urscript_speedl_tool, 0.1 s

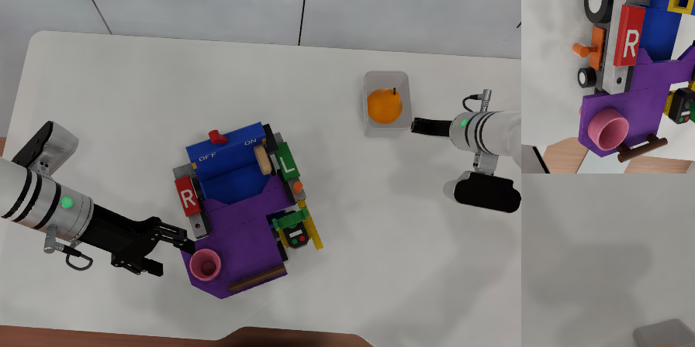R 280 800 330, -15 90 40, -97 -21 10, 17. L -124 671 94, 65 72 -21, 74 -55 40, 59. Camera 920, 0 95 30, 100 0 0

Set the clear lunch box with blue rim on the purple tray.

speedl(in_tool([-0.034, -0.031, 0.021, 0.15, -0.10, -0.45]), a=5) # right
rq_move(187) # right
speedl(in_tool([-0.095, 0.077, -0.138, -0.28, 0.53, 1.48]), a=5) # left
rq_move(0) # left
